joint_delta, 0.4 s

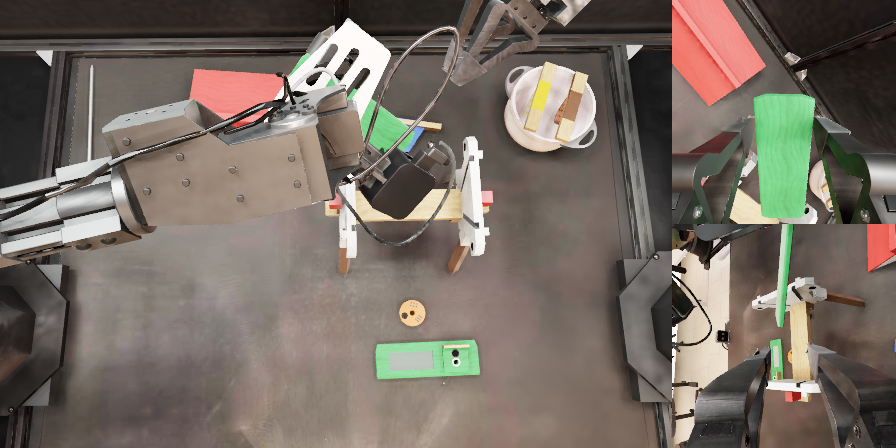R joints -59 14 -4 56 92 -47, 250 -114 265, -55 65 -52, 70 2 -71, 27. L joints 11 21 -23 38 85 48, 236 25 257, 60 -2 -80, 64 -59 49, 45. Camera 4 -1 705, 20 1 -98, -1 -100 -1

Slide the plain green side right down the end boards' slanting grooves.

R500502500500500498499 L466584392552545423455
